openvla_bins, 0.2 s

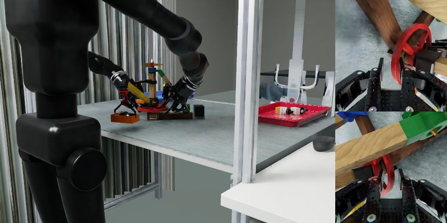R -9 -10 1325, -57 62 54, 58 77 -28, 30. L -113 -16 1397, 59 77 -24, 58 -62 -53, 28. Camera 289, -1 -98 -19

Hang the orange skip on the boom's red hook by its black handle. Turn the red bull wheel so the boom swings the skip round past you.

128 128 128 128 128 128 70 115 112 133 127 127 128 81
